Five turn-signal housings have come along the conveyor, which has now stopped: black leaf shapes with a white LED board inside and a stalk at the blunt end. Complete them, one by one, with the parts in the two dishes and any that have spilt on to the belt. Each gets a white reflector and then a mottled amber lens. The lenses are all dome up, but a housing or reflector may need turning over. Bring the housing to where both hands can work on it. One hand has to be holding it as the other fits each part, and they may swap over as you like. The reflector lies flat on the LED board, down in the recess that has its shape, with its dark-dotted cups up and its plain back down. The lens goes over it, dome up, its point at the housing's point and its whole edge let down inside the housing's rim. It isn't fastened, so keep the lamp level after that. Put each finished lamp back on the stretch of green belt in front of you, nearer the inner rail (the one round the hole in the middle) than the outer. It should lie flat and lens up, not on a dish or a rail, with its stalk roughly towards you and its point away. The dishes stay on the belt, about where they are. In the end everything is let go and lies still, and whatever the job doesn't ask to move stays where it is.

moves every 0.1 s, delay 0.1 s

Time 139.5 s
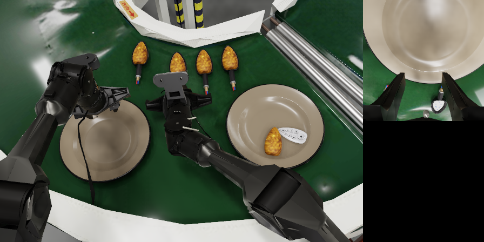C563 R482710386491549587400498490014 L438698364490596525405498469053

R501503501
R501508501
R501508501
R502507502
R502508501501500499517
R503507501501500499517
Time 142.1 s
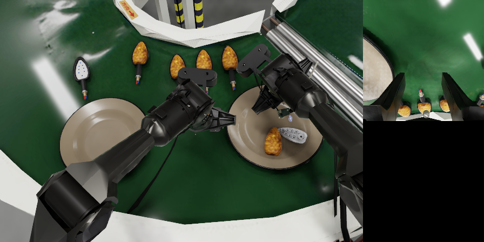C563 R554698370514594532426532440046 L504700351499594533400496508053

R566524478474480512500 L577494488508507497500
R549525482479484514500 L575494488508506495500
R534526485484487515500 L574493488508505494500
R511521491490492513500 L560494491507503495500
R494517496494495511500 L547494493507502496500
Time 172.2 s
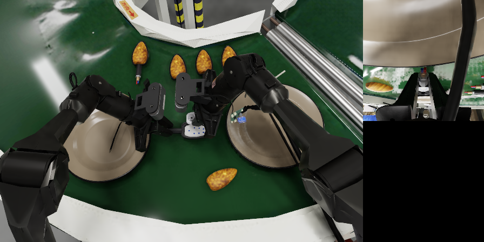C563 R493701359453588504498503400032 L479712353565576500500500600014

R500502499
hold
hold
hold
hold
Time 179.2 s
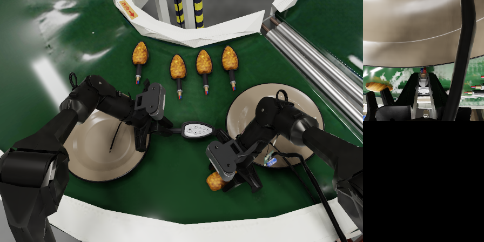C563 R505713323451581469551498414053 L479712353565576500500500600014

hold
hold
R500500500500500500473
R500500500500499500473
R500500500500499500485
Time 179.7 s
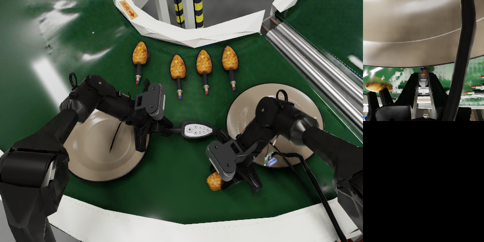C563 R505713323451581469551499414040 L479712353565576500500500600014

R500500500500500500487
R500500500500500500487
R500500500500500500487
R504490500 L507484501500498499490
R509480499500502500490 L514467502501497499490
R524466507502509501490 L537458506501497498490
R537456515503515501490 L561456509
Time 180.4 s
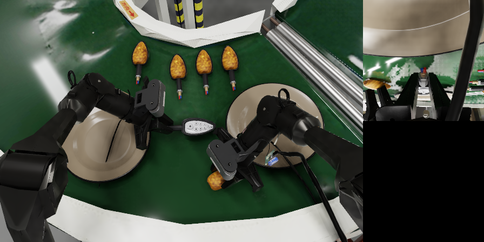C563 R507708324449581472549500413040 L482705354565576503497499600014

R542456531504521501490 L578473509
R540460543504524501490 L584490509500501499490
R534466555503525501490 L566513508
R528468564503524501490 L548525510500500501490
R521476569502522501490 L525519512
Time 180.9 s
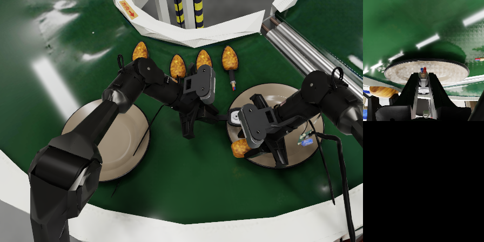C563 R522692341442581494520506402040 L511703354566575498502501600014

R516486571501521501490 L511507513503497501490
R508502556498516500490 L504497512504497500490
R503513542497511500490 L504492511505497499490
R500510522498506500490 L504493510505497499490
R500502511500503500490 L504493509504497500490
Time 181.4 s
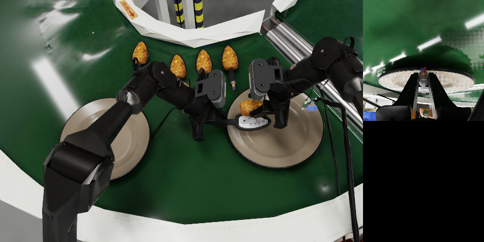C563 R526695361442581502501502400040 L513707355565576498501502600014

R501494506 L503494507503498500490
R501491505503502500490 L503495504
R501491505 L501497502
R501491505 L500498502
R501492505
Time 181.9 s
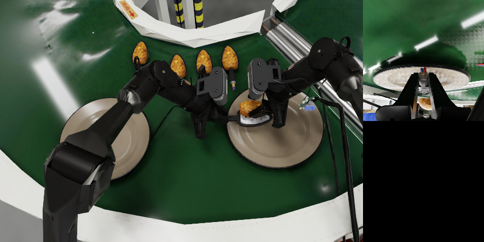C563 R526695361442581502500502400040 L514706356565576500500500600014

R501493504
R500494503
R500496503
R500498502
hold
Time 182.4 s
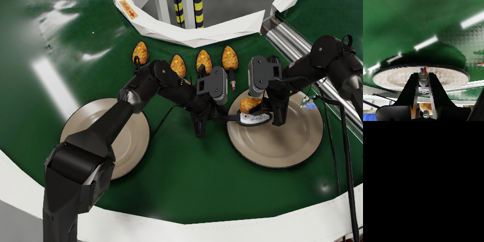C563 R526693362442581503499503400040 L514706357565576501500499600014

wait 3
R500503501499500500490
R500505501498501499490
R500505501
R500505501
R499505500
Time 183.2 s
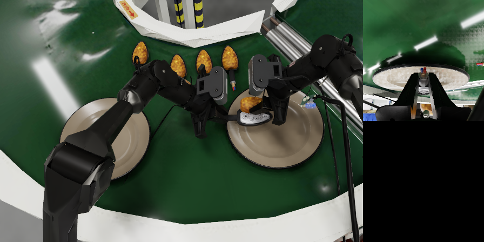C563 R527693362442582504498503400040 L514706357565576501500499600014

R499505500
R499503500
R499502500
hold
hold
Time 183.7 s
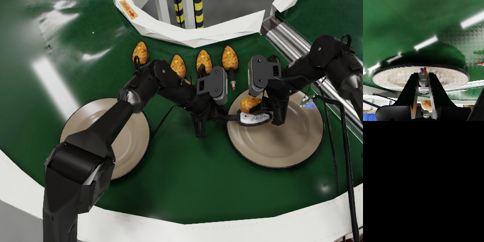C563 R527694362443582503498502400040 L514706357565576501500499600014

hold
R498503495499499500490
R496507490497498500490
R496512487496498500490
R496516486495498499490
R497513490496499500490
R498507493
R499505495
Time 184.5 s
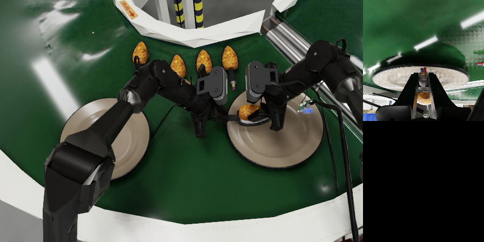C563 R526698360443582499499499400040 L514706357565576501500499600014

R499504496
R499503496
R499503496
R499502497
R499501498
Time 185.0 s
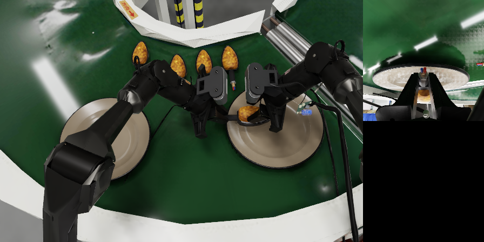C563 R525698359443582499499498400040 L514706357565576501500499600014

hold
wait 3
R500502499
R501503499
R500503500
R500503501499500500490
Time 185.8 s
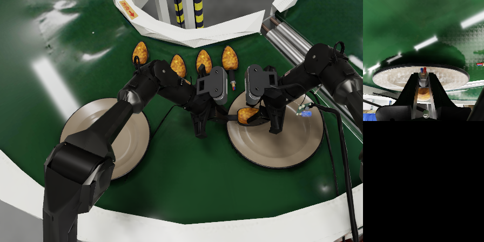C563 R525699358443582498499497400040 L514706357565576501500499600014

R500502501
hold
hold
hold
R501500501500500499514
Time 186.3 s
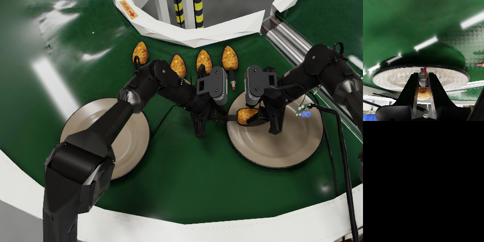C563 R525700358443582498499496400040 L513706357565576501500499600014

R501500501500500499514
R501500500500500499510
hold
R501498500
R501498500
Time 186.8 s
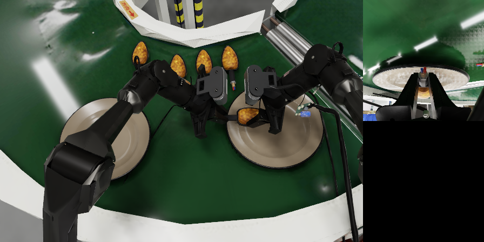C563 R525700359443582497499496400053 L513706357565576501500499600014

hold
R503488500502501500500
R505478500504502500500
R509472491504502501500
R511471482504502501500
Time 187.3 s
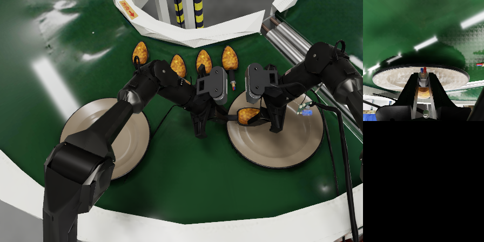C563 R526695358443582500498500400053 L513706357565576501500499600014

R512491477498501500500 L487495506500493500490
R511512477494501499500 L474489513500486501490
R508517486494500499500 L453486524498473501490
R505513493496500500500 L435487533497463502490
R503505499 L425491539497456503490
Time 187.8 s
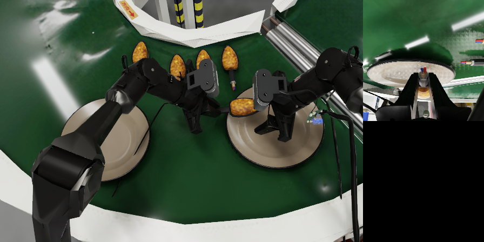C563 R529694351444583498497496400053 L504699363564576515477500597014

R502504499 L421494540497453503490
R501505499 L420496541498452503490
R501505499 L420497541499453502490
R501504499 L420497542500455502490
R500503499 L418497543501457502490
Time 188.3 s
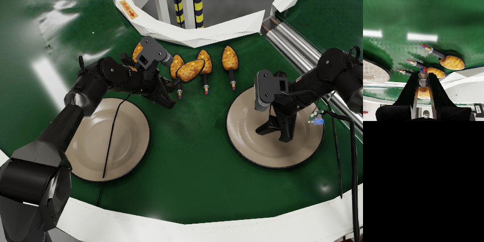C563 R530694351444583497498495400053 L476695380541579546423503564014

R499502500 L417498545503459502490
L416496549505460503490
L416498552507461504490
L416502553507462504490
L431515551507466505490
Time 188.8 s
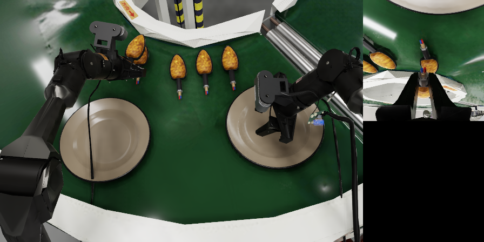C563 R529695350443582497498495400053 L450694395514580559402504518014

L447525549508469505490
L479528533507483506490
L507523519507496506490
L514508513507504507490
L509497512508506507490
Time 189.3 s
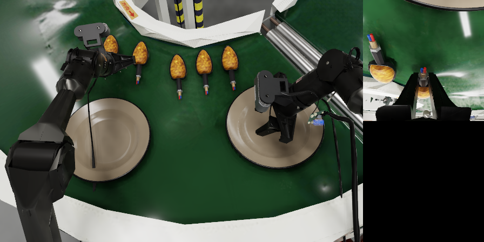C563 R529695351443582497498495400053 L440707406494580559401503485014

L499493512507504507490
L493493511507504507490
L493493511506503507490
L493494511506504508490
L493494509506503507490
